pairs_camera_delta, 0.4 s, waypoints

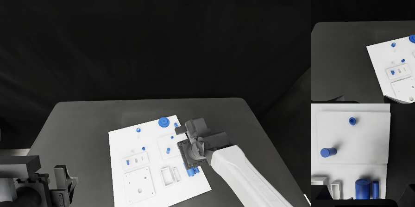R 149 254 543, -8 44 89, 95 -23 20, 42. L -258 217 355, -3 -18 98, 100 -1 3, 74. Camera 642, 1 -63 -77

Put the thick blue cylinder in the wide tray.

R: position x=-1 y=+23 z=+17 rotation rx=-4.1 ry=+1.1 rz=-0.5 grip=-1 | L: position x=+0 y=+0 z=+0 rotation rx=-0.1 ry=-0.1 rz=-0.1 grip=-1
